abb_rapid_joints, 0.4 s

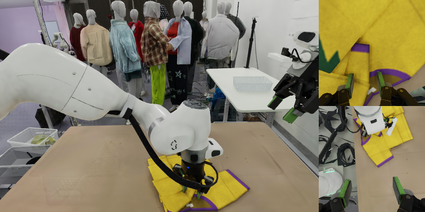R joints 24 -50 -24 -138 10 95 -78, 310 -356 324, 1 48 -88, 100 -6 -1, 70. L joints -34 24 -27 -109 15 130 -38, 314 -126 18, 0 1 -100, -51 -86 0, 42. Camera -129 -52 567, 91 4 -42, 2 -100 -6
T_ROB_R: MoveAbsJ [24.5,-49.7,-24.4,-138.4,9.6,95.3,-78.1], vmax, fine, tool0;
T_ROB_R: g_MoveTo 70.5;
T_ROB_L: MoveAbsJ [-34.3,24.4,-27.3,-109.4,14.6,129.9,-38.4], vmax, fine, tool0;
T_ROB_L: g_MoveTo 42.2;

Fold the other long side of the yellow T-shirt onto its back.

T_ROB_R: g_MoveTo 69.6;
T_ROB_L: MoveAbsJ [-34.3,24.4,-27.3,-109.6,14.6,130.2,-38.3], vmax, fine, tool0;
T_ROB_L: g_MoveTo 42.0;
